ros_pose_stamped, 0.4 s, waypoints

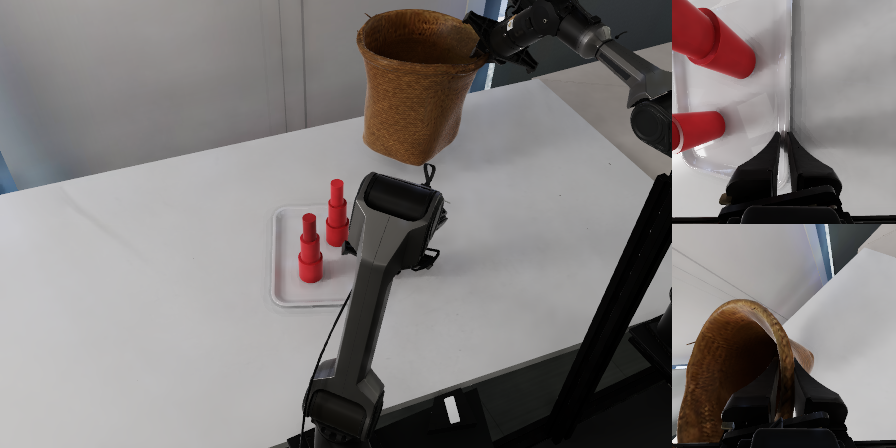R 563 -190 268, 69 11 -71, -45 -70 -55, 16. L 312 123 16, 35 19 -92, -28 -91 -29, 12. Camera -427 464 941, 67 -24 -70, -34 -94 0
right_pose: {position: {x: 0.5630, y: -0.1900, z: 0.2676}, orientation: {x: -0.862, y: 0.335, z: -0.329, w: 0.189}}
right_gripper: {position: 0.0160}
left_pose: {position: {x: 0.3120, y: 0.1229, z: 0.0156}, orientation: {x: -0.965, y: 0.166, z: -0.157, w: 0.125}}
left_gripper: {position: 0.0120}

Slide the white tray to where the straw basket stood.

right_pose: {position: {x: 0.5630, y: -0.1900, z: 0.2677}, orientation: {x: -0.862, y: 0.336, z: -0.329, w: 0.189}}
right_gripper: {position: 0.0000}
left_pose: {position: {x: 0.2901, y: 0.0760, z: 0.0063}, orientation: {x: -0.940, y: 0.287, z: -0.156, w: 0.096}}
left_gripper: {position: 0.0000}
